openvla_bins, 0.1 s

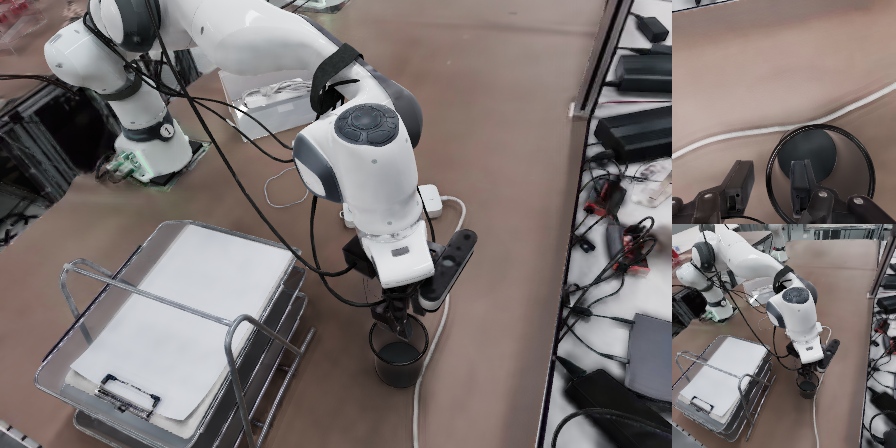R 121 151 703, 25 72 65, -57 65 -50, 30. Camera 732, -11 -66 -74

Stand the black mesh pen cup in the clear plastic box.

128 129 129 128 128 128 109
